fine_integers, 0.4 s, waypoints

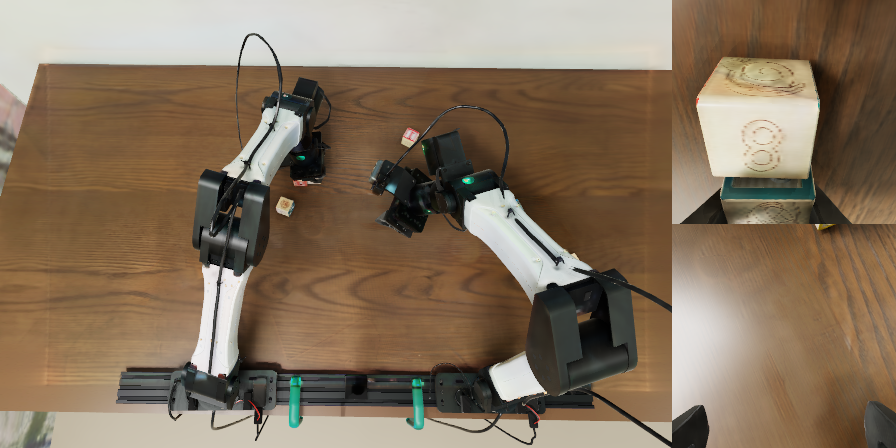R 344 -61 113, 21 53 -82, 92 -39 -1, 70. L 453 85 30, -2 -21 -98, 100 2 -2, 30. Camera 27 37 896, 33 1 -94, 1 -100 0
34374,-6129,11341,-22610,-14958,-6993,6991,45336,8488,2961,20991,21418,-2386,2962

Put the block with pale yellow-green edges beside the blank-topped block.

34366,-6130,11322,-22611,-14970,-6997,7024,45257,8531,2091,21087,21554,-2503,0
